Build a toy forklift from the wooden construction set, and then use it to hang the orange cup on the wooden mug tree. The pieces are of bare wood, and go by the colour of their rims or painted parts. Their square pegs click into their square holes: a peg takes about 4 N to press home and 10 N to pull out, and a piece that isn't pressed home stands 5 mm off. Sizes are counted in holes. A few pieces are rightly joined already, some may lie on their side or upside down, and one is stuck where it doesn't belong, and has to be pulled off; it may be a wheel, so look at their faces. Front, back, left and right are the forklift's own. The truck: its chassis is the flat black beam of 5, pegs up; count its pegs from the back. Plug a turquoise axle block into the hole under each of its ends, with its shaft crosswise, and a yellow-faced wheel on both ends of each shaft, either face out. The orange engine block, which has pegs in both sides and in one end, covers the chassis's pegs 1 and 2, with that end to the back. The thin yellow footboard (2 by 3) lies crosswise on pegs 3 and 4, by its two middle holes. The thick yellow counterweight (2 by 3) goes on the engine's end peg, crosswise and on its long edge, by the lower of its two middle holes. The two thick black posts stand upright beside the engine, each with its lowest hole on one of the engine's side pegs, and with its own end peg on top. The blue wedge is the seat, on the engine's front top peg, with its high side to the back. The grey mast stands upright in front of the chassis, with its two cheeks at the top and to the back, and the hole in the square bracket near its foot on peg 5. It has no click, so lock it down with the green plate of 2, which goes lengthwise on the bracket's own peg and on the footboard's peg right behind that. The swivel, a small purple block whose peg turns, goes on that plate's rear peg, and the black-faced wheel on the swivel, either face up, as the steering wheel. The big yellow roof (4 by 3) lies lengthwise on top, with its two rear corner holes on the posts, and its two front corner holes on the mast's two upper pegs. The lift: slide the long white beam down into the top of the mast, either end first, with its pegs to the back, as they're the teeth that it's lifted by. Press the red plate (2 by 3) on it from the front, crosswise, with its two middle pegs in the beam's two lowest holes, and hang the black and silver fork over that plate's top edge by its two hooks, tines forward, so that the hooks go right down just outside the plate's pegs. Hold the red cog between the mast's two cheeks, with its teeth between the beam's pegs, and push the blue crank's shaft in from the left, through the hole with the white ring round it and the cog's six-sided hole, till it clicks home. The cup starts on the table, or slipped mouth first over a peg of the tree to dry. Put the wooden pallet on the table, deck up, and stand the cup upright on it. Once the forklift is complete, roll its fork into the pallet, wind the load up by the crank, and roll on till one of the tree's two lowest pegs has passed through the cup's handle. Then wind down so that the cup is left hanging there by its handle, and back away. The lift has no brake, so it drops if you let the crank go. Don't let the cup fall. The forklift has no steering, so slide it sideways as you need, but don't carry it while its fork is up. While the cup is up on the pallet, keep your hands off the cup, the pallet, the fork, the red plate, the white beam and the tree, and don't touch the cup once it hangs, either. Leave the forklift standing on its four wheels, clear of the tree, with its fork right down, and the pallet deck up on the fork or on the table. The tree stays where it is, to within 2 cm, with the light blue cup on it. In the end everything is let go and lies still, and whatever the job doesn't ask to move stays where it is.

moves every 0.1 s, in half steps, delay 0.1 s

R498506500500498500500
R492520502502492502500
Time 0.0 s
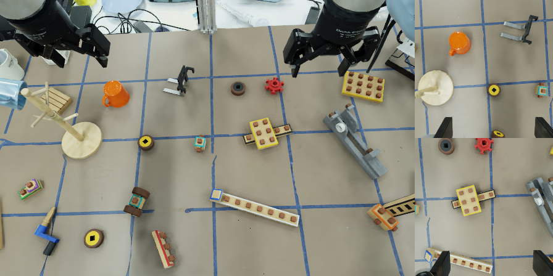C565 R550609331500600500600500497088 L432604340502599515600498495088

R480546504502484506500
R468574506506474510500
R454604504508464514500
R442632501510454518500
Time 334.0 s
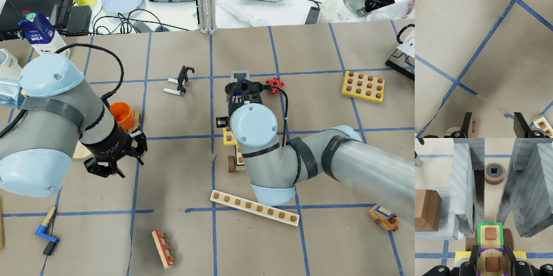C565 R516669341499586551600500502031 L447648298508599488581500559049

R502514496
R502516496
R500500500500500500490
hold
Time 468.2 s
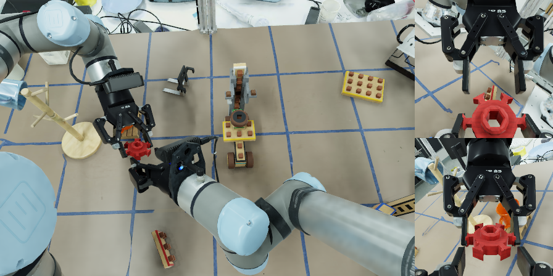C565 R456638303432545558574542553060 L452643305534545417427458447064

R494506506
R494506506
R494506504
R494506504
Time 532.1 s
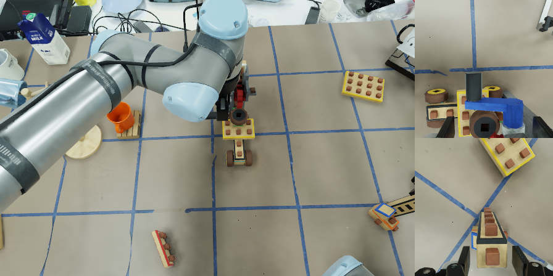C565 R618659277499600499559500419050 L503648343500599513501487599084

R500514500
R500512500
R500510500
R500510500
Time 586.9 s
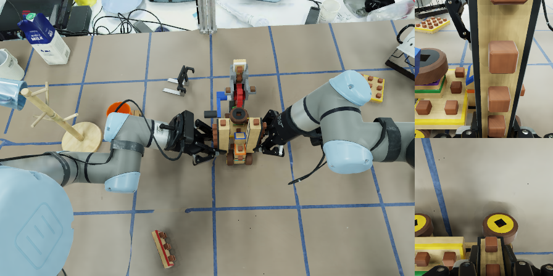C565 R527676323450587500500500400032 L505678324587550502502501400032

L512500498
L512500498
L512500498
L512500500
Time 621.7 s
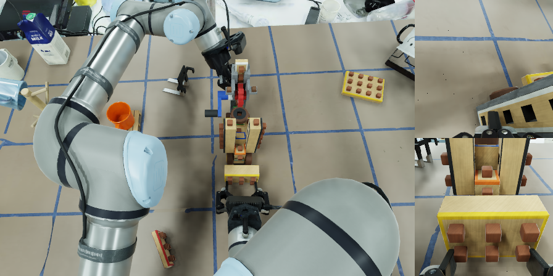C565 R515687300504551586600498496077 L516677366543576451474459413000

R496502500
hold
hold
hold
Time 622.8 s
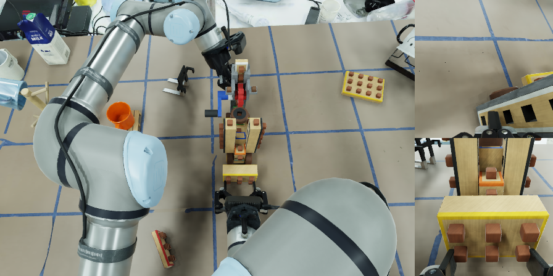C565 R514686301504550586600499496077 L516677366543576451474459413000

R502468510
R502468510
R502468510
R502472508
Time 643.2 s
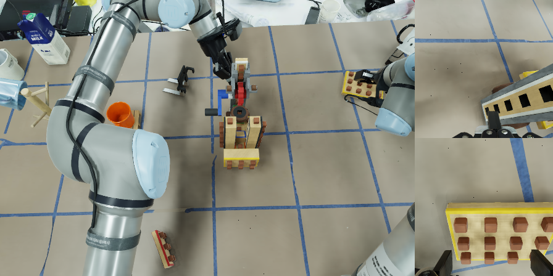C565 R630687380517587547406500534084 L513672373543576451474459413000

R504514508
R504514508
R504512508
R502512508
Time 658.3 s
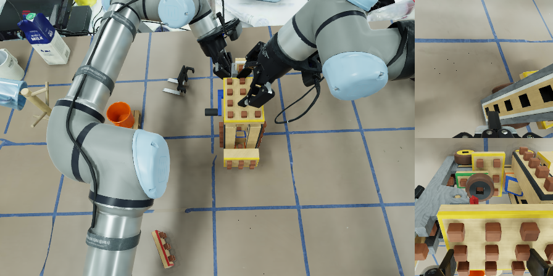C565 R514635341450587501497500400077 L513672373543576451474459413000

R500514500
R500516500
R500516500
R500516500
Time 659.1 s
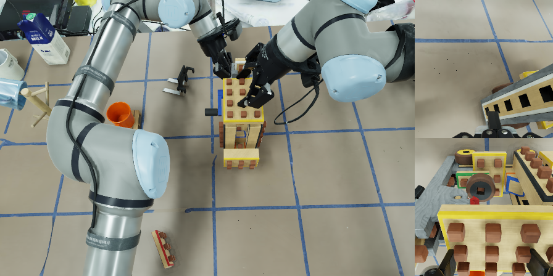C565 R513636341450586502497501400078 L513672373543576451474459413000

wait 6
R500502500
R500504500
R500506500
R500508500
R500508500
R500510500
R500512500
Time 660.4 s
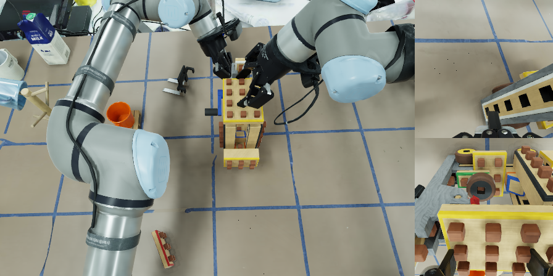C565 R513636341449586502497501400078 L513672373543576451474459413000

R502514500
R502514500
R502516500
R500500500500500500490
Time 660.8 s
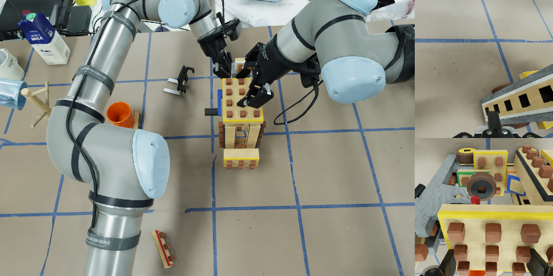C565 R513636342449586503497502400078 L513672373543576451474459413000

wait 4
R500498500
R500494500
R500494500
R500494502
R500494502
R500496502
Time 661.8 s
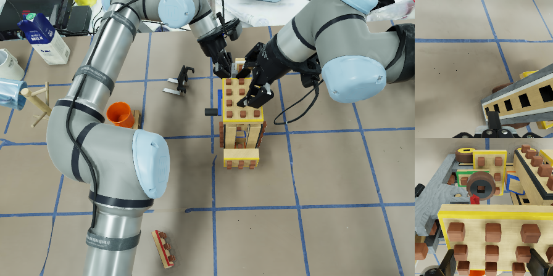C565 R513635341449586502497501400078 L513672373543576451474459413000

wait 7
R504498498
R506496496502498500490
R506496496
R506498496
R504504496
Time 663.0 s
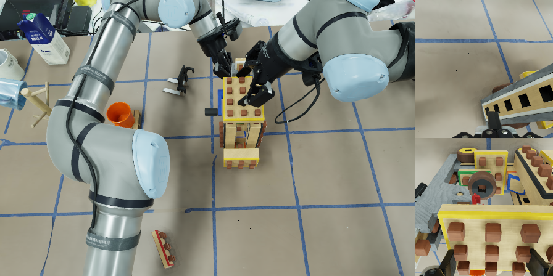C565 R513634341449586503498502400078 L513672373543576451474459413000

R504506498
R502508498
R502508500
R500508500
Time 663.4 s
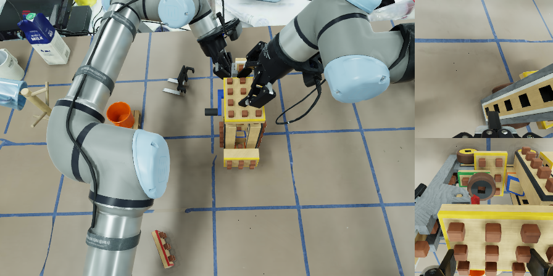C565 R514634341449586503498502400078 L513672373543576451474459413000

R500508500
R500510500
R500510500
R500512500
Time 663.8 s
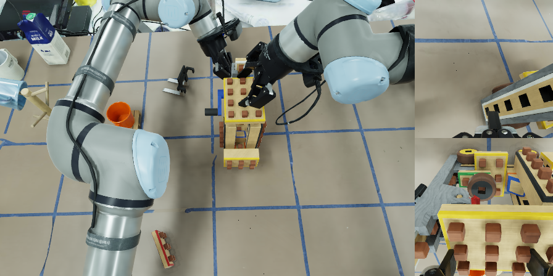C565 R514635341449586503498503400078 L513672373543576451474459413000

R500512498
R500512498
R500514498
R502514498
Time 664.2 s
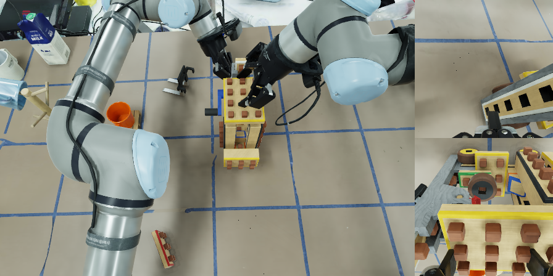C565 R514635341449586504498503400078 L513672373543576451474459413000

R502516498
R500500500500500500490
hold
hold
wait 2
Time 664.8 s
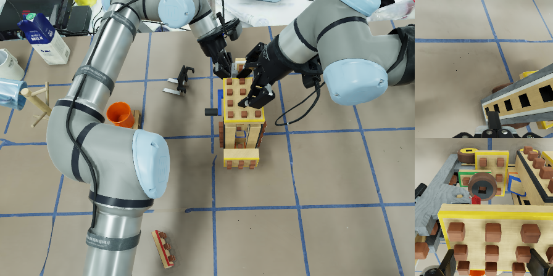C565 R514635341449586504498503400078 L513672373543576451474459413000

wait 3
R500498500
R500494500
R500494500
R500494500
R500496500
hold
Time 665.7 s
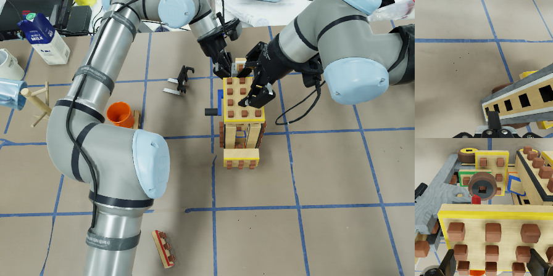C565 R514635341449586504498503400078 L513672373543576451474459413000

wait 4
R500504500
R502506498498500498490
R502506498
R502508498
R500510498
R500510498
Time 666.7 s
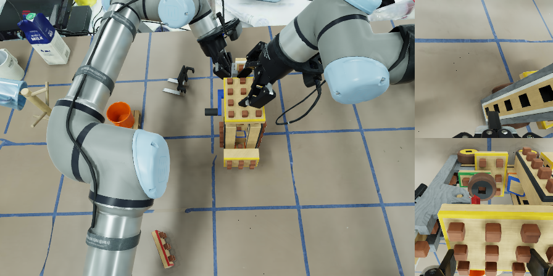C565 R514635341449586503498503400078 L513672373543576451474459413000

R500510500
R500512500
R500512500
R498512500
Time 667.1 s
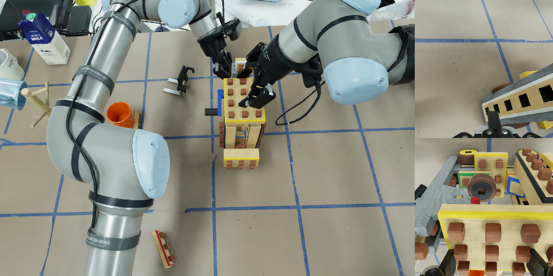C565 R514635341450586503498503400078 L513672373543576451474459413000

R500514498
R500514498
R500516498
R500518496
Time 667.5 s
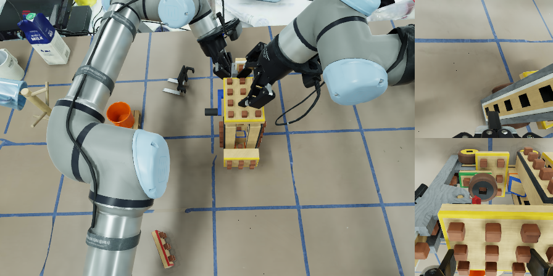C565 R514635342449586504498503400078 L513672373543576451474459413000

R500500500500500500490
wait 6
R500498500
R500494500
R500494500
R500494500
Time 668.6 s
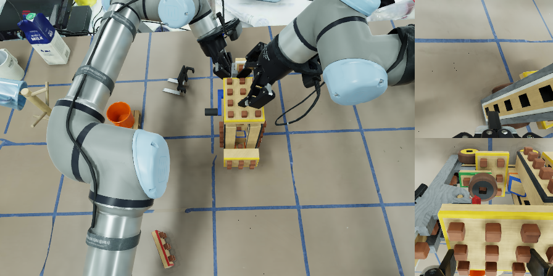C565 R514635341449586504498503400078 L513672373543576451474459413000

R500494500
R500496500
hold
hold
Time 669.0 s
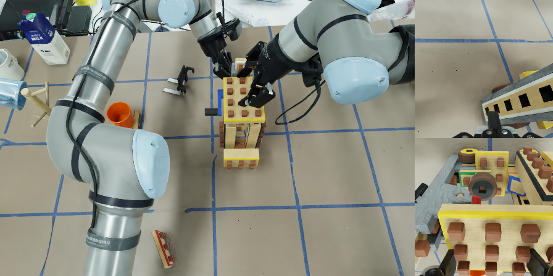C565 R514634341449586504498503400078 L513672373543576451474459413000

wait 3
L490500494
L478500490
L468498486
L458494484
L456496482
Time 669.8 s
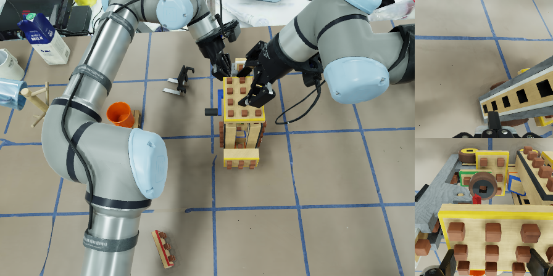C565 R514634342449586504498504400077 L512672372542576451474458413000

L456496482
L458496484
L468496488
L470496488
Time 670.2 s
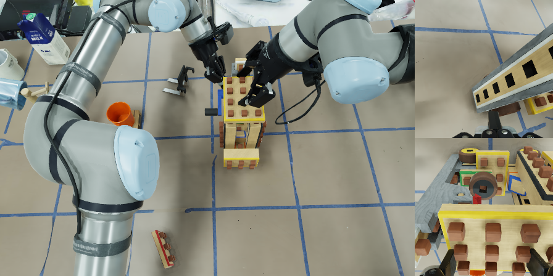C565 R514634342449586504498504400077 L506672370543576451474458413000

L472496490
L472496490
L472496490
L474496490
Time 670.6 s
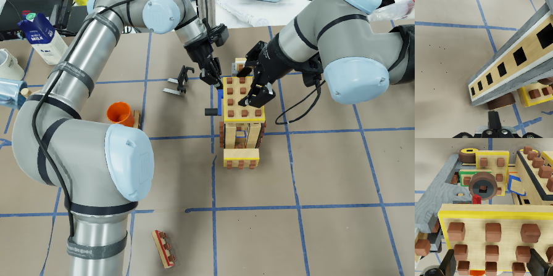C565 R514634341449586504498504400077 L503672369543576451473458413000

L476496492
L478496492
L480496494
L482496494
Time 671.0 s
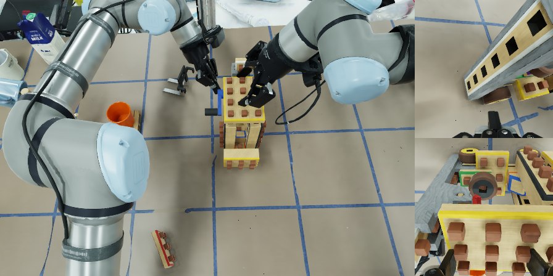C565 R514634341449586504498504400077 L500672367543576451473458413000

L484496494
L486496496
L488496496
L488496496
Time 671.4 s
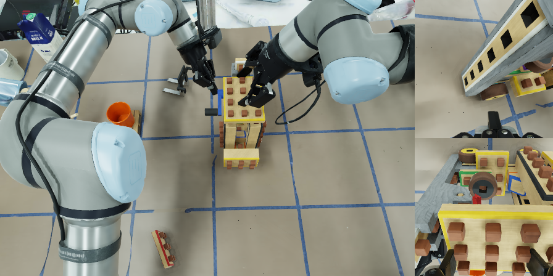C565 R514634341449586504498504400077 L499672367543576451473458413000

L490496496
L490496496
L490496498
L490496498
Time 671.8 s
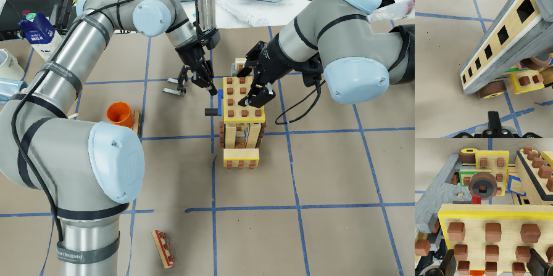C565 R514634341449586504498503400077 L498672366543576451473458413000

L490496498
L490498498
L490498498
L490498498
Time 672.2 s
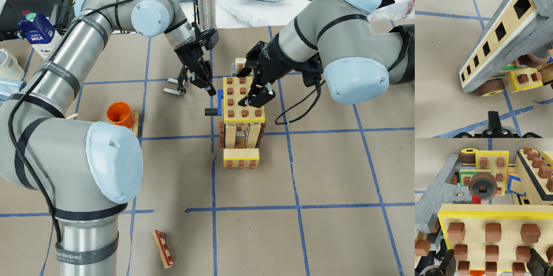C565 R514634341449586504498503400077 L497672366543576451473458413000

L490496498
L490496498
L492496498
L494496498
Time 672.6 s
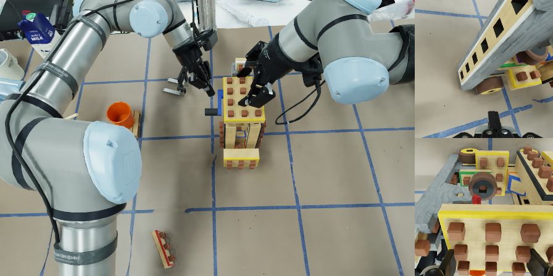C565 R514634341449586504498503400077 L496672366543576451473458413000

L496496500
L498496500
L498496500
hold
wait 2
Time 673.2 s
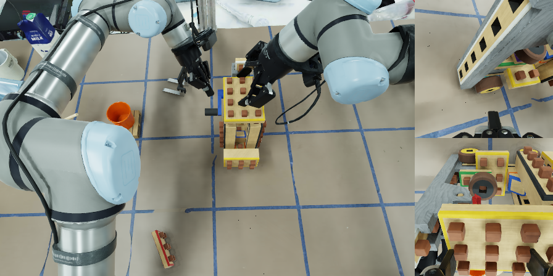C565 R514634341449586504498503400077 L495672365543576451474459413000

L496490492496494500500
L488464472482478500500
L477424442460456502500
L467382408436430503500
L459344382414408505500
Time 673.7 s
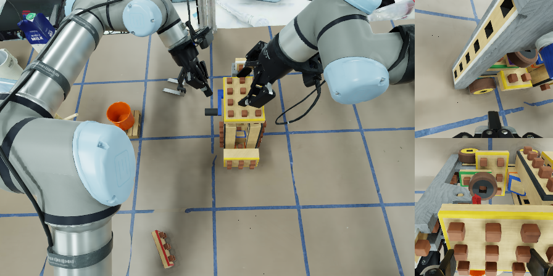C565 R514634341449586504498503400077 L493667362546573450481453414000

L457320364396394507500
L459310362386390507500
L463320370384394507500
L469344390394408505500
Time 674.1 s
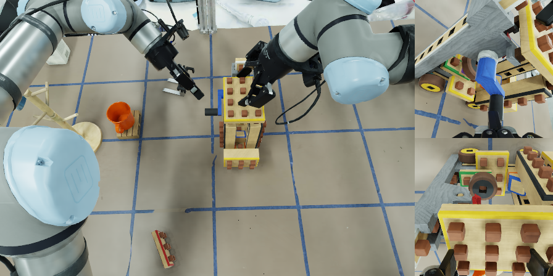C565 R514634341449586504498503400077 L488647347567554448514423438000

L477384418416430503500
L485424446444454501500
L492458470466472500500
L496478484482486500500
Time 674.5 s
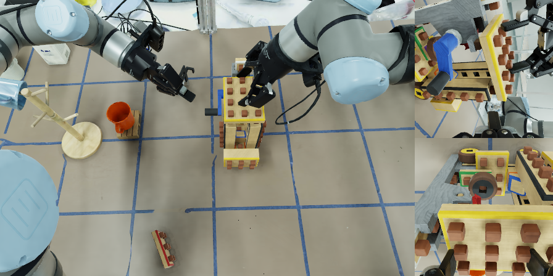C565 R514634341449586504498503400077 L485631336582537455529407477000

L500490494492492500500
L500496498
hold
hold
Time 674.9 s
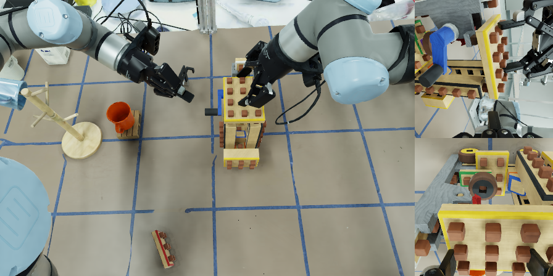C565 R514634341449586504498503400077 L485629335584534457530406483000

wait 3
R500502500
R498502500
R498504500
R498506498
R500508498
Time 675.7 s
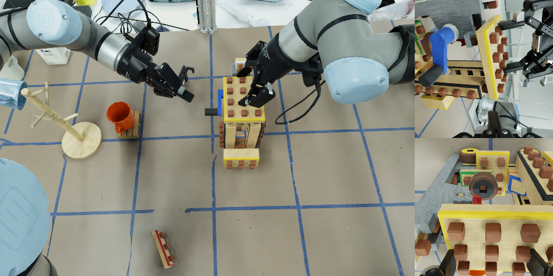C565 R514634342449586504498504400077 L485629335584534458530406484000

R500508498
R500508498
R500508498
R500508498
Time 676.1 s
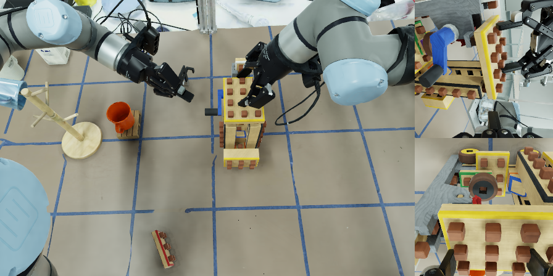C565 R514635342449586504498504400077 L485629335584534458530406483000

R500510498
R500510498
R500512498
R500500500
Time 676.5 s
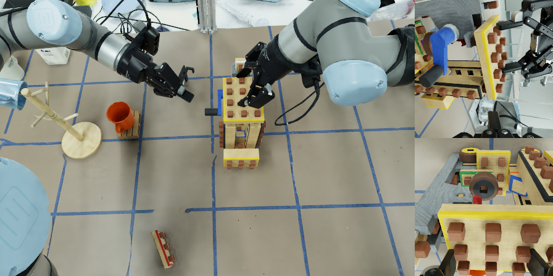C565 R513635342449586505498504400078 L485629335584534457530406483000

hold
hold
hold
hold
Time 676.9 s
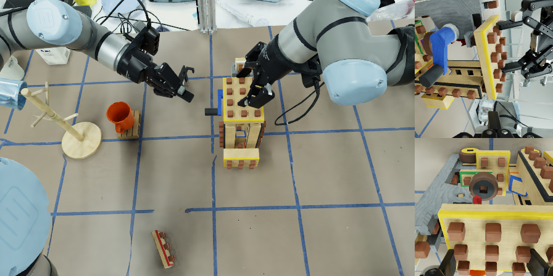C565 R513635342449586504498504400078 L485629335584534457530406483000

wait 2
R498496500
R498492500
R500492500
R500494500
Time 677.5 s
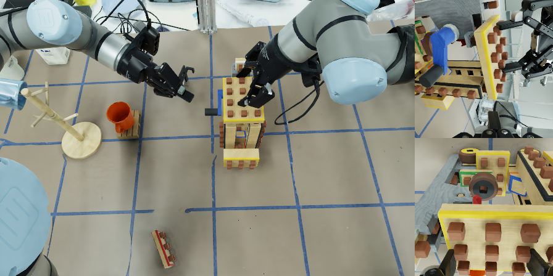C565 R513635342449586504498503400078 L485629335584534457530406484000

R500496500
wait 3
R500496498
R502496496
R502498496
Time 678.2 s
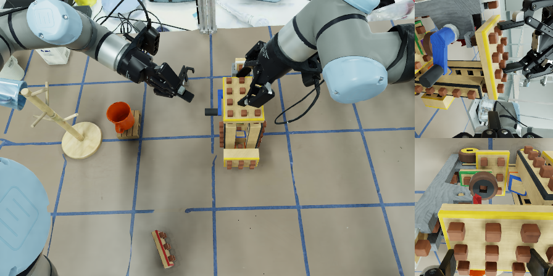C565 R513634342449586504498503400078 L485629335584534457530406484000

R502500496
R502504496
R500506498
R500508498
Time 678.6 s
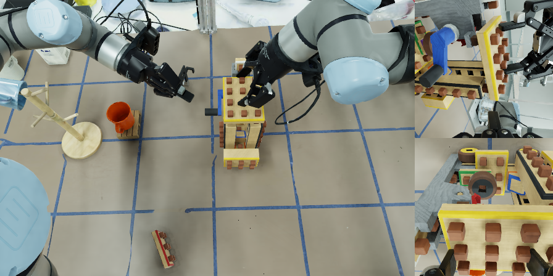C565 R513634341449586504498503400077 L485629335584534457530406484000

R500508500
R500508500
R500510500
R500510500
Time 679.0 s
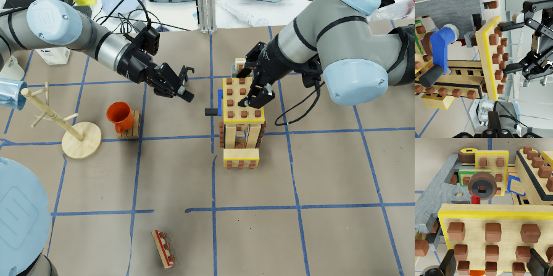C565 R513635341449586504498504400077 L485629335584534457530406484000

R500510500
R500512500
R500512500
R502512500
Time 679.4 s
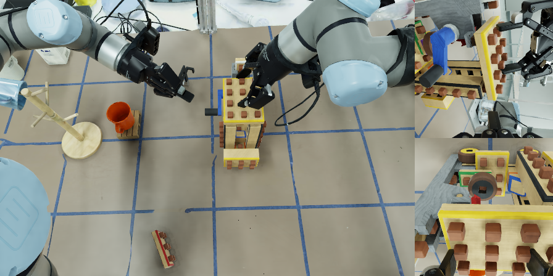C565 R513635341449586504498504400077 L485629335584534457530406484000

R502514498
R502514498
R502514498
R502514498
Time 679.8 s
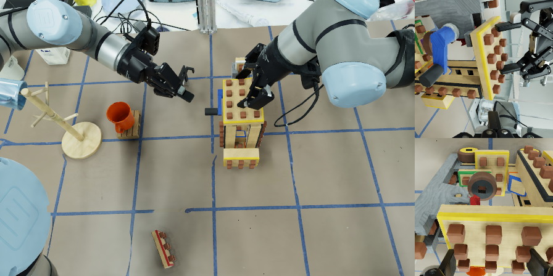C565 R513636341449586505498504400078 L485629335584534457530406484000

R500500500500500500490
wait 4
R500502500
R500504500
R500506500
R500506500
R500508500
R500510500
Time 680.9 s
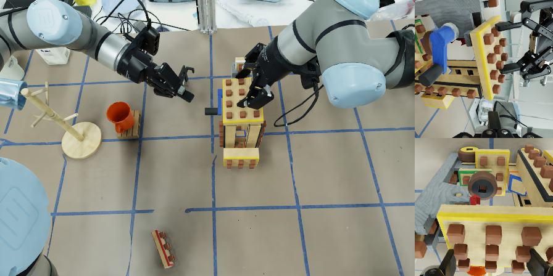C565 R513636342449586505498505400077 L485629335584534457530406484000

R500512498
R500514498
R502514498
R502512498
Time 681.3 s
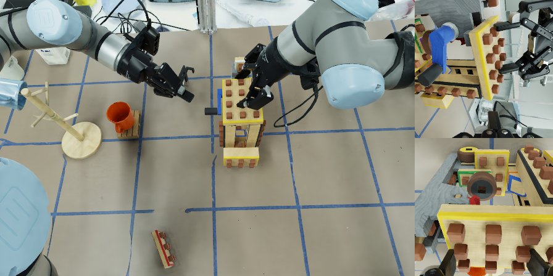C565 R513636342449586505498505400077 L485629335584534457530406484000

R500510498
R500510498
R500512498
R502512500
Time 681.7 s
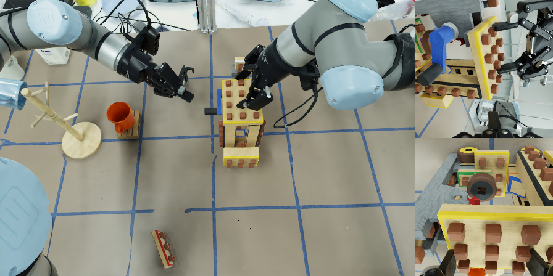C565 R513637342449586505498505400077 L485629335584534457530406484000

R502512500
R500510500
R500510498
R500508498
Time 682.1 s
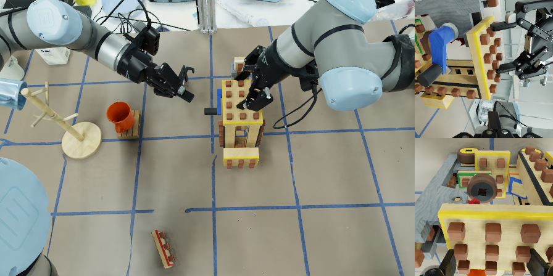C565 R513638342449586505498505400077 L485629335584534457530406484000

R500508498
R502508498
R502508498
R502508498
R502508496
R502508496
R502508496498500500514
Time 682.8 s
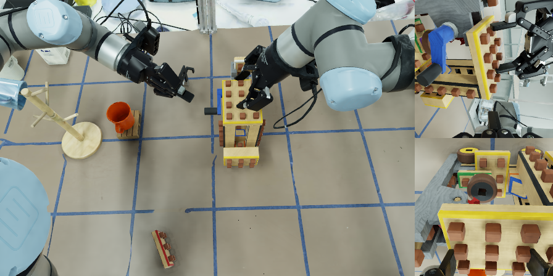C565 R513638342449586505498505400077 L485629335584534457530406484000

R502508496498500500507
R502508496498500500507
R502508496498500500507
R500508496498500500507
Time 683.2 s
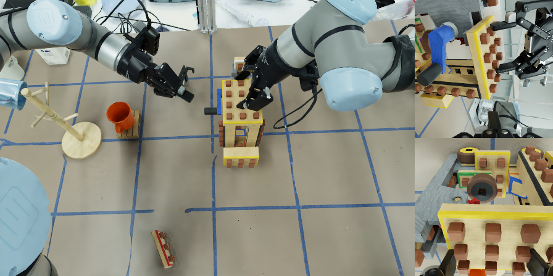C565 R513638342449586505498505400082 L485629335584534457530406484000

R500504500
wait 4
R500504500
R500504500
R500504500
R500456502
R500406502502500498500
R500408502
